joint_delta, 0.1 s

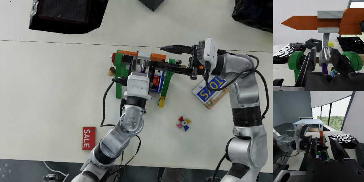R joints -77 -44 36 39 61 13 72, 368 -23 274, 8 100 0, 100 -8 2, 31. L joints -37 -1 -21 -26 -11 49 33, 386 20 223, 99 -9 4, -9 -100 1, 32. Camera 145 19 834, 24 2 -97, 10 -100 0

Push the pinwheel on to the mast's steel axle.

R508471491528502486557501 L506489494420496576521502
